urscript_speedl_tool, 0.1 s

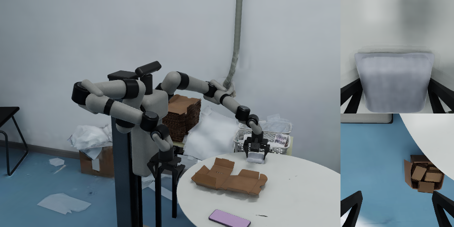R -18 740 1291, -2 100 4, 88 4 -47, 89. L 428 847 1692, 1 100 -1, -95 1 32, 79. Base. Camera 865, 0 34 94, 100 0 0

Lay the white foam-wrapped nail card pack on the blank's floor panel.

speedl(in_tool([0.000, 0.000, 0.000, 0.00, 0.00, 0.00]), a=5) # right
rq_move(3) # right
speedl(in_tool([0.001, 0.000, 0.003, 0.00, 0.00, 0.00]), a=5) # left
rq_move(52) # left
set_base([0.000, 0.000, 0.00])
